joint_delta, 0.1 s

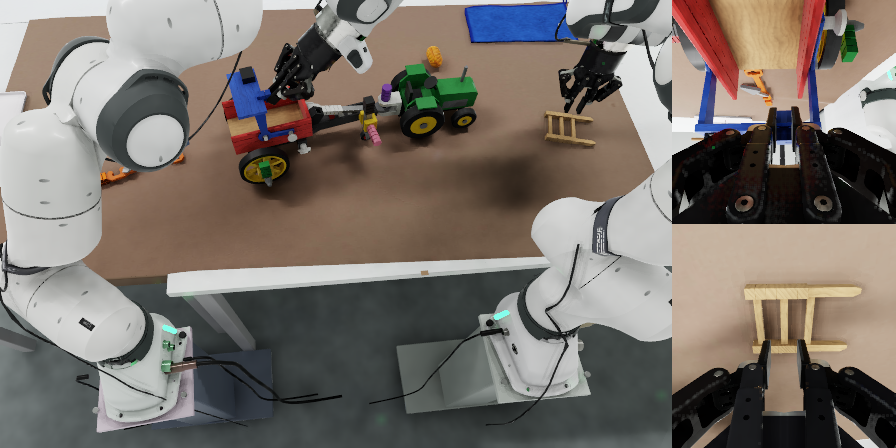R joints -58 4 38 -128 -4 122 -3, 455 -583 74, -18 4 -98, -24 -97 0, 25. L joints -42 31 -19 -74 28 59 24, 410 106 205, -19 72 -67, -97 -24 2, 15. Camera -235 17 914, 44 -3 -90, -6 -100 0

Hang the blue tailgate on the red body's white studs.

R500500500500500500500501 L561377486351447630511485
